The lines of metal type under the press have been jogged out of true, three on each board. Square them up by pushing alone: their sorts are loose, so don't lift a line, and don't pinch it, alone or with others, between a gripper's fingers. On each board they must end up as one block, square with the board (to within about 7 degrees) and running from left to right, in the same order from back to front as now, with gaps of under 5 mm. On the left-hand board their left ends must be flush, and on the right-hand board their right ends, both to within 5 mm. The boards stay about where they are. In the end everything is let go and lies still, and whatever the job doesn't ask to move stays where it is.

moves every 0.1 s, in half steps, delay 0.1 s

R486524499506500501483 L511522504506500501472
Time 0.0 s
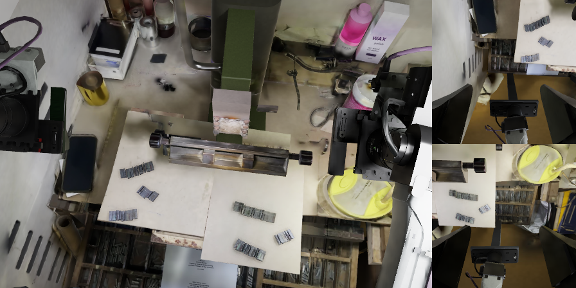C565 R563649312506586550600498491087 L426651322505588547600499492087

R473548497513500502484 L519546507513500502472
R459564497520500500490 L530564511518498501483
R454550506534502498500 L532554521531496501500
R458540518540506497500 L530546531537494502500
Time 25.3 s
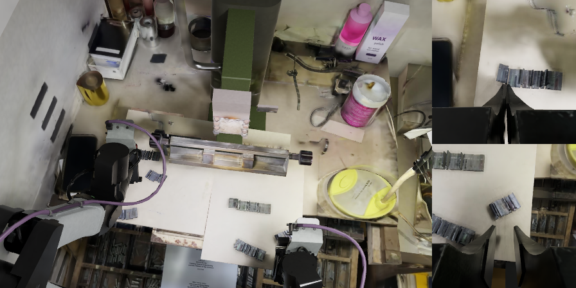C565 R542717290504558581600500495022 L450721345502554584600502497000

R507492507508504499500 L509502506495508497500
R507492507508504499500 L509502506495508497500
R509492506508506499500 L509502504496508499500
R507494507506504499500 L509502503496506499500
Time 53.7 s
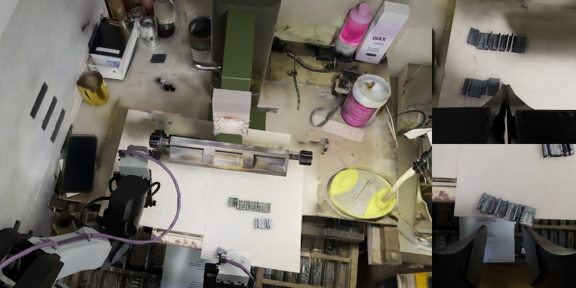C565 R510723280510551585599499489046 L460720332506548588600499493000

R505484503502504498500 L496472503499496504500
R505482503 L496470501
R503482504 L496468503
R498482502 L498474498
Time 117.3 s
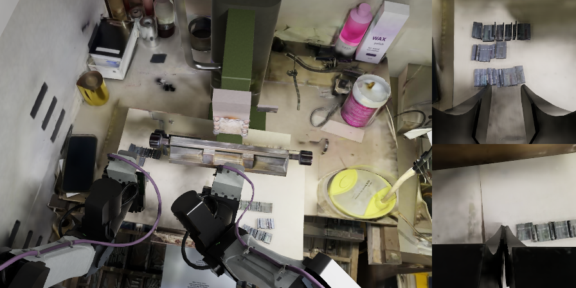C565 R508718320519554582597501477000 L455721330519547586598499479037

R512528486495498495500 L488512502497496505500
R516526485495498495500 L487512506497498505500
R521526482493498495500 L488510510496502503500
R527526481493498495500 L488510510495502505500
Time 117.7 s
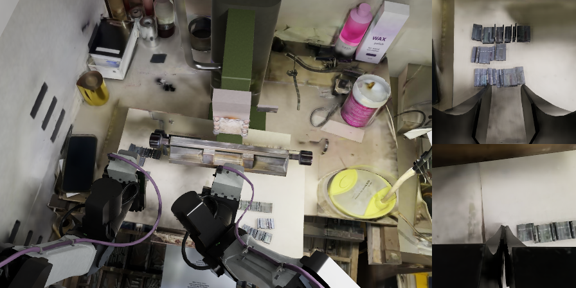C565 R508719320519554582597501477000 L456721331519547586598499479037

R529522483495498495500 L486510513495502505500
R526514485 L486510513495500505500
R522508486498498498500 L486508515495500505500
R518508487498500500500 L486508511495498505500
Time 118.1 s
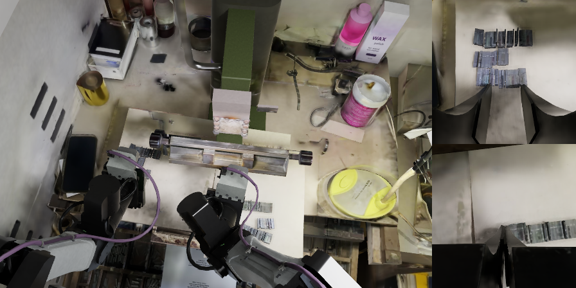C565 R511721320520554581597499477000 L455721333520546586597499478037

R514508485 L487508506495498505500
R504502487 L487502496495498505500
R496496489 L486496488495498505500
R494484489 L483484485495498505500
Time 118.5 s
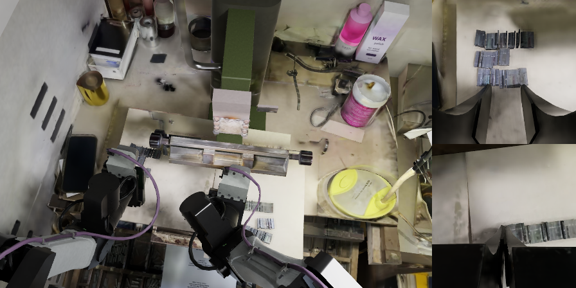C565 R512721320520555581597499477000 L455721333520546586597499478037

R490472492 L483472483495498505500
R490460492 L485468484495498505500
R492458489 L485472484491498506500
R509470468497500496540 L486486490491498506500
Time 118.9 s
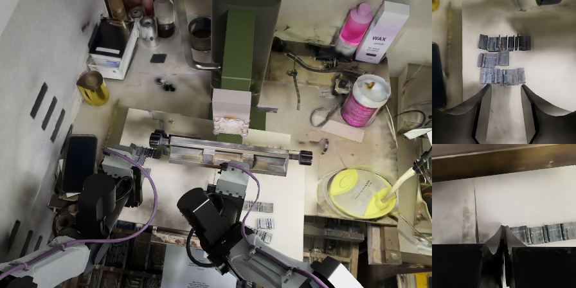C565 R510716321519554582597501477000 L454715332520545587597499478037

R524482451495500495540 L486496492491498506500
R540492428495500495537 L487504494491498506500
R555506409495500493510 L489502496495498505500
R556520413494502489506 L490496502
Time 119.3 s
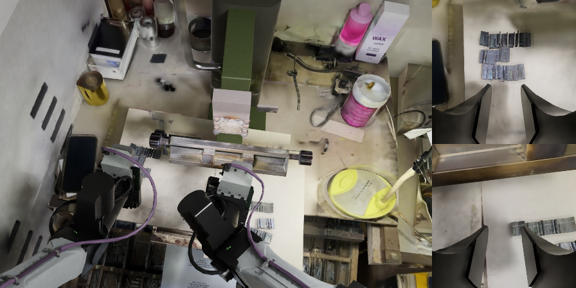C565 R511710317516553583598504478045 L454715330520548586597499478037

R558524413494502489500 L491492504
R559526418496504489500 L491490504
R561526418496504489500 L492492503
R558524429498506488500 L496496503
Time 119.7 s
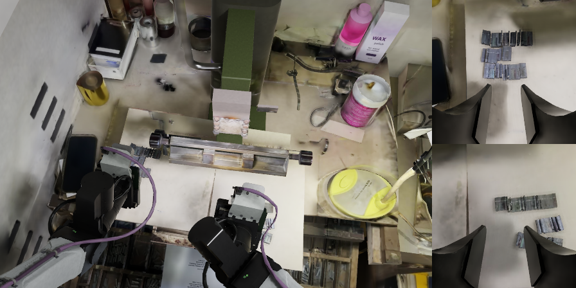C565 R516710305514554583598504481048 L453714331519548585598500478037

R554528440496506487500
R554530448496506487500
R549530455496506487500
R542526462498506486500
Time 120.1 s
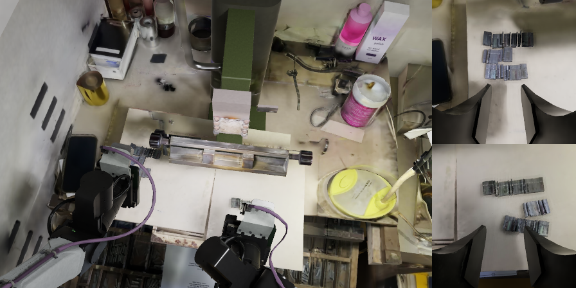C565 R519711299514554583598505481048 L453714331519548585598500478037

R539528469498506486500
R537530471498506488500
R538530473498506488500
R534528476500504488500
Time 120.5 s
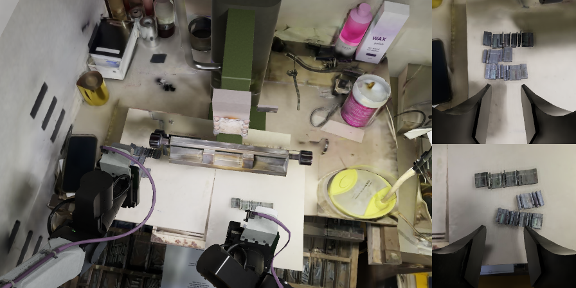C565 R521713296515554583598504480048 L453714331519548585598500478037

R531526480500504488500
R529526483500504490500
R528522487500504490500
R526518487500504490500
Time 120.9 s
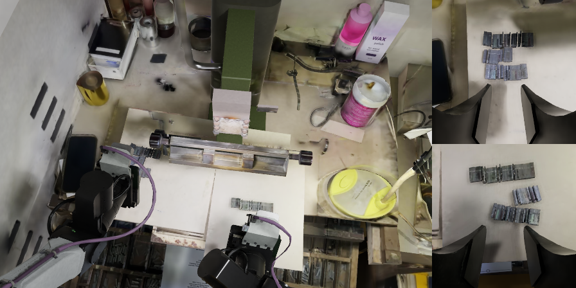C565 R522715294515555582598503480048 L453714331519548585598500478037

R523514490503504491500
R521514490503504491500
R523514490503504491500
R523514490503502491500
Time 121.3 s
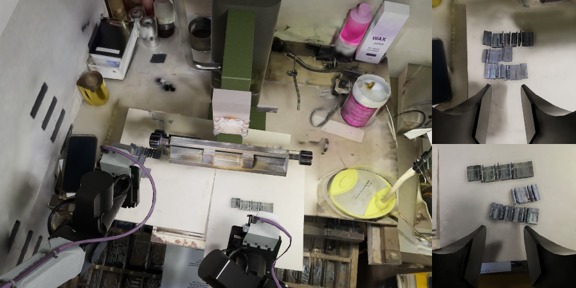C565 R523716294516555582598502480048 L453714331519549585598500478037

R519510493501502494500
R511504496
R504498499
hold
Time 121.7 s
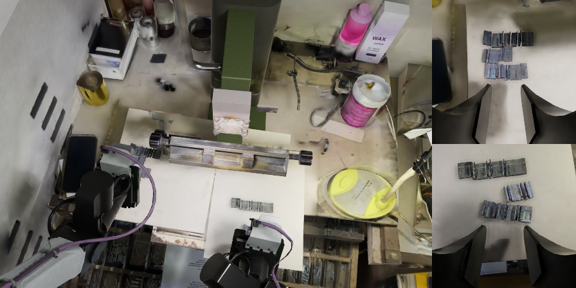C565 R525717293518554582598500479048 L453714331519549585598500478037

R504502497
R502502498
R502502498
R502502498
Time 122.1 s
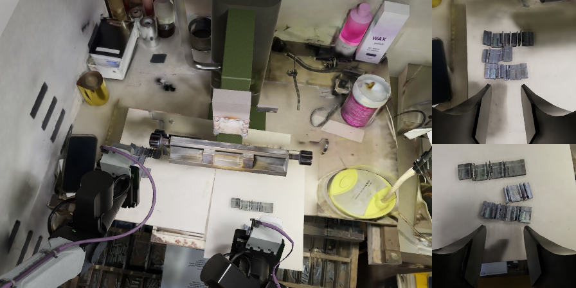C565 R525717293518553583598500479048 L453714331519549585598500478037

R502502498
hold
hold
hold
hold
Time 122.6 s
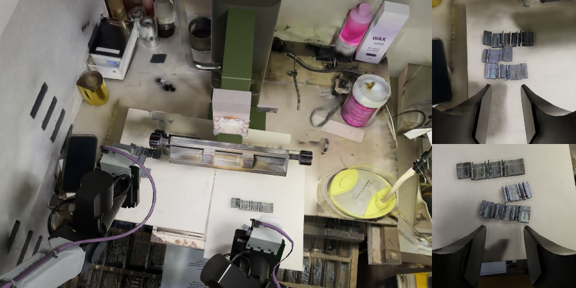C565 R525717293518554582598499479048 L453714331519549585598500478037

R498510502498494498500 L498492498498502500532
R499518506497488496500 L495484497496502501532
R497522507500490498500 L488472488490504502520
R488518512503494506500 L484466477484508503500
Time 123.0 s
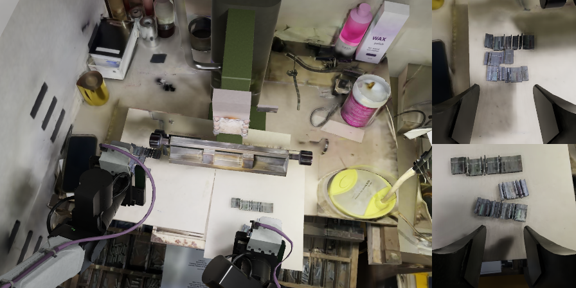C565 R527719292519554582598495481048 L453712332518548586598500479069

R480510514504496511500 L479474463479512506500
R480510514502498512500 L477488453471514509500
R482508511502498510500 L480510447467516510500
R483510509499498508500 L485518448467516508500
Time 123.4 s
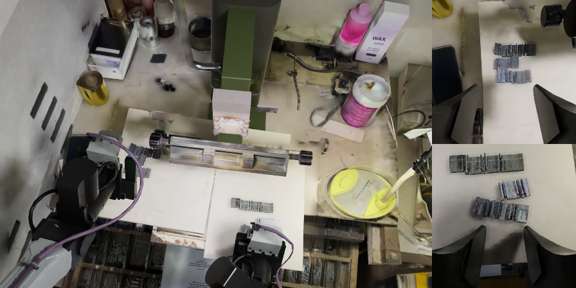C565 R527721293517553583598497482048 L449704332519549585598500478069

R487510506499496506500 L492522453473514507500
R489510504497496505500 L497520460478512504500
R489510508494494501500 L502516467484510503500
R490512510494490499500 L502510475488506502500
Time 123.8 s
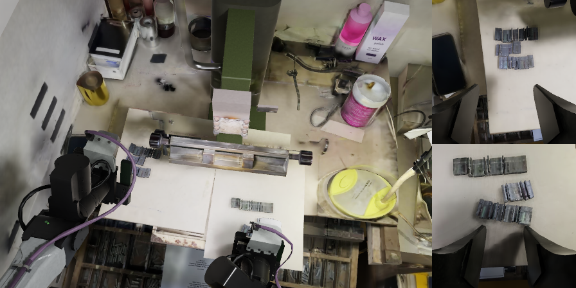C565 R526721294516552584598499482048 L447705328521559578596500474069

R490512514494488501500 L503506481492506501500
R491512516492484501500 L501502484494504501500
R491512516494482501500 L501502484496504501500
R491514516492482501500 L502502487
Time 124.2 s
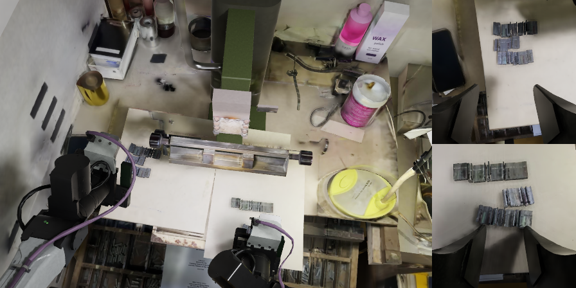C565 R526721296516551584598498482048 L447705326522560577596500473069

R488514514494484501500 L501502492
R488512514494488503500 L501504494
R488510512494490503500 L499504496
R486506515497492505500
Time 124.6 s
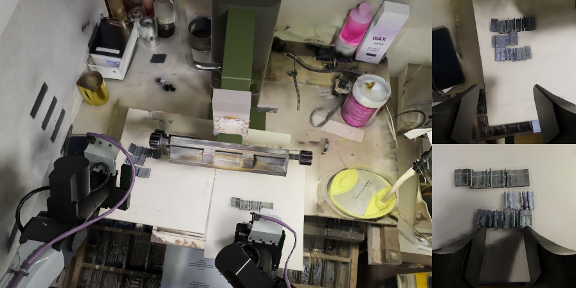C565 R527721298514552585599498485048 L447705325523562575596500471069

R486504515497494505500
R488504510499496506500
R486498500497494505500
R484492493497492505500
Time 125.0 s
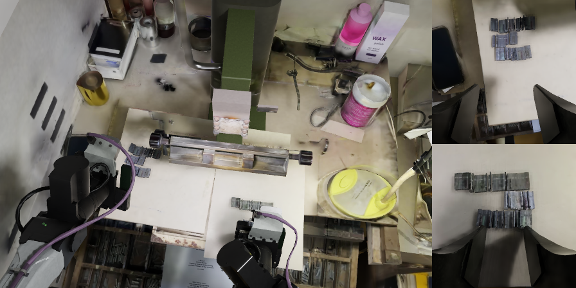C565 R527721300514551585599499485048 L447705325523562575596500471069

R486482488494492503500
R487472484494494501500
R484460491496496503500
R483452497
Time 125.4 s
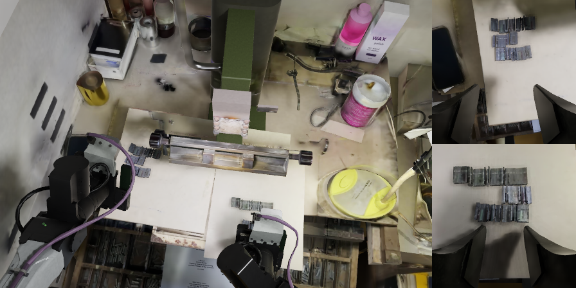C565 R527719297512553584599497487048 L447705325523562575596500471069

R497446494497498505522
R504446491492496503522
R503456493492496503513
R503468491488492502500
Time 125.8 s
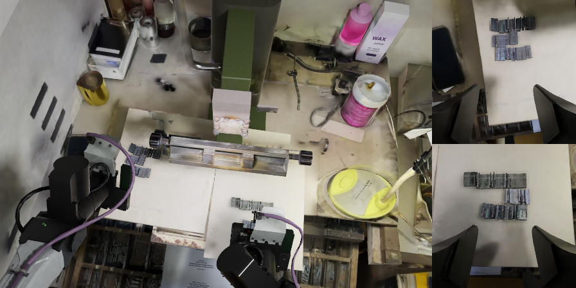C565 R526712296511553584599499488069 L447705325523562575596500471069

R504478489486490500500
R502476489488490502500
R495470493491488506500
R491474497493490505500
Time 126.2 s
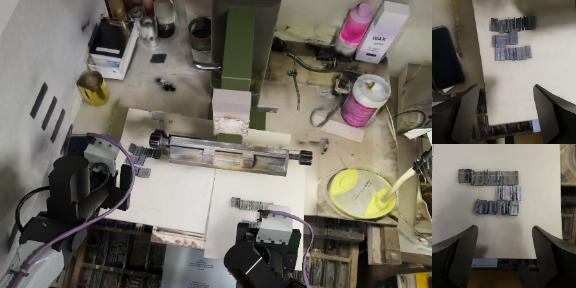C565 R529710294511557581599497489069 L447705325523562575596500471069

R491476497493490505500
R493476495493488505500
R493472495493488507500
R492472499495490507500
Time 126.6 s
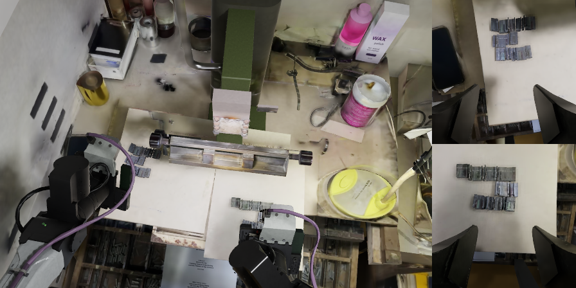C565 R530709292509560579600496491069 L447705325523562575596500471069

R486478502497490507500
R485480505497490507500
R485482505499492506500
R483480507501494506500
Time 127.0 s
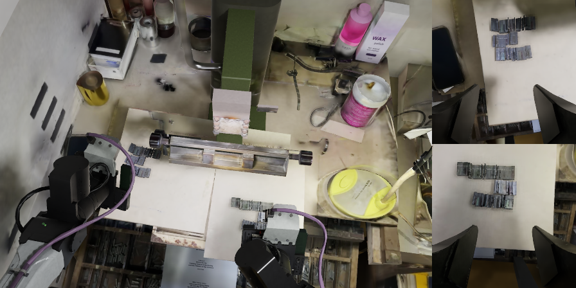C565 R531707292507562578600497493069 L447705325523562575596500471069

R481478509501494508500
R483480509501494508500
R489490506501496504500
R494498503
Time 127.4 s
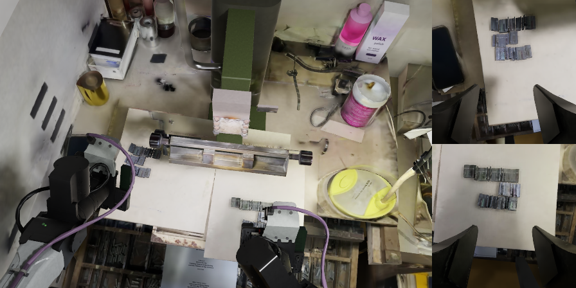C565 R530705292504562579600499495069 L447706325523562575596500471069

R496500503
R496498503
R496498503
R496498503
R499498504
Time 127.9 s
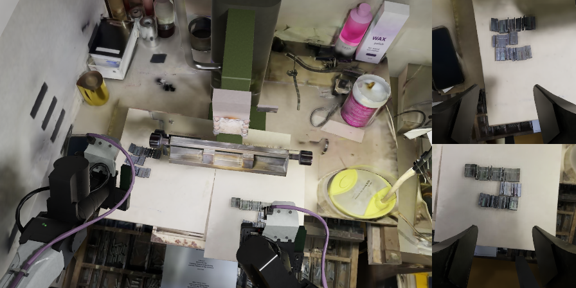C565 R529705292504562578600499496069 L447705325523561576596500471069

R499496504
R499496504
R499496504
R499496504
R498496502
hold
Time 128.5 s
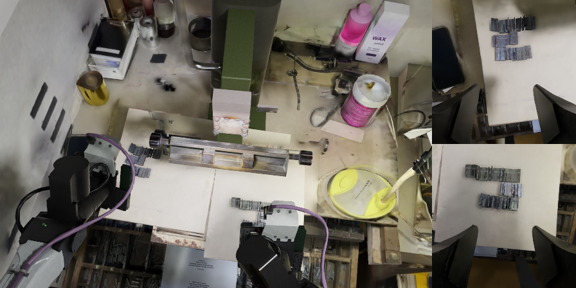C565 R529705292504562578600499496069 L447705325523561576596500471069

hold
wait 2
R489502516502504502460
R475506531504508501460
R460514550506512501460
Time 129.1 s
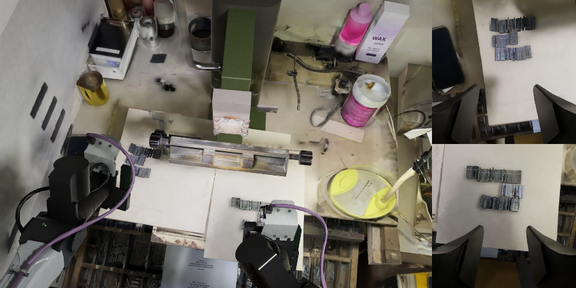C565 R528705293504562578600499495043 L447705325523561576596500471069

R448514562511516502469
R447508566515518505476
R444504571519520507494
R449504568519520507500
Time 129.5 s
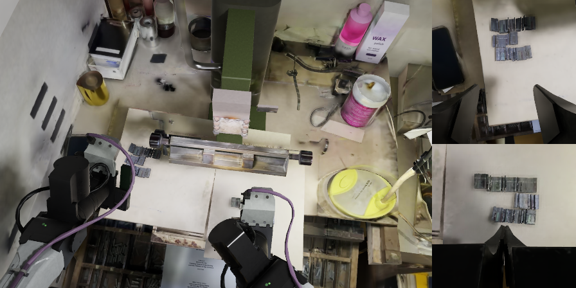C565 R521711301511564576599494491000 L447705325523561576596500471069

R452500563522520508500
R464498551518516507500
R473500539515514505500
R481502532513512504500
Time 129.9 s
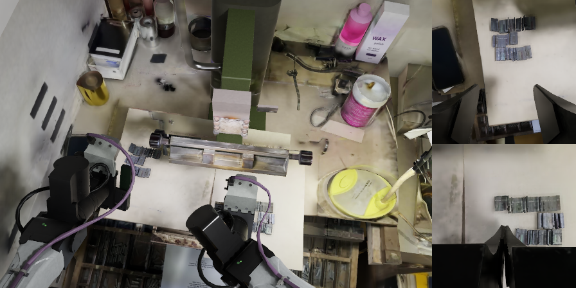C565 R514713309515560579599497484000 L447705325523561576596500471069

R486506523510510500500
R489508518508510499500
R490506514506508499500
R492506514506508499500
